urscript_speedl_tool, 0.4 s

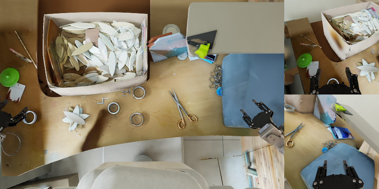R 387 871 106, -41 49 77, 65 -43 62, 45. L -444 843 106, 29 58 76, 94 -2 -35, 70. Camera 988, 0 98 17, 100 0 0

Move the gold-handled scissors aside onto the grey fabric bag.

speedl(in_tool([0.033, -0.046, 0.040, 0.22, -0.11, -0.69]), a=5) # right
rq_move(97) # right
speedl(in_tool([0.000, 0.000, 0.000, 0.00, 0.00, 0.00]), a=5) # left
rq_move(0) # left
